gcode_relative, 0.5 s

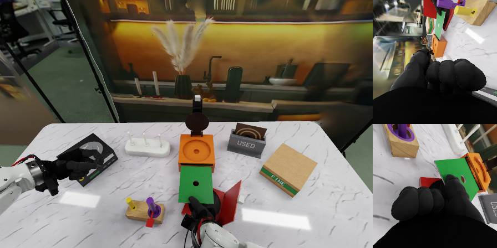R 331 -44 64, 98 20 -1, 1 0 100, 0, tips 12 -140 184, 11 -162 186, 10 -130 121, 20 -128 110, 29 -125 98. L 392 262 227, -14 -98 16, 70 -21 -68, 0, tips -23 155 175, -29 170 178, -16 137 116, -2 136 108, 9 134 100. Camera 74 -30 702, 71 1 -71, -1 -100 -2

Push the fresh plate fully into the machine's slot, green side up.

T1 G91 G1 X27.3 Y-1.7 Z0.3
